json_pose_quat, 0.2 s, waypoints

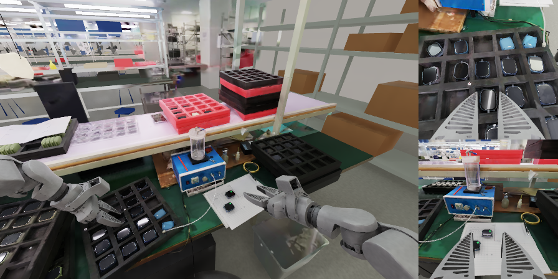R 358 -151 153, 76 45 -47, 51 -86 0, 61. L 309 393 50, 25 -36 -90, -83 -56 -1, 40. Base. Camera -115 26 671, 86 0 -51, 0 -100 0
{"right": {"position": [0.358, -0.151, 0.153], "rotation": [0.137, -0.827, -0.225, -0.497], "gripper": 0.061}, "left": {"position": [0.309, 0.393, 0.050], "rotation": [0.101, 0.861, -0.457, 0.198], "gripper": 0.040}, "base": [0.000, 0.000, 0.000]}

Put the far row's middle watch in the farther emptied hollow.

{"right": {"position": [0.359, -0.151, 0.152], "rotation": [0.137, -0.828, -0.223, -0.495], "gripper": 0.062}, "left": {"position": [0.306, 0.393, 0.059], "rotation": [0.101, 0.859, -0.461, 0.199]}}
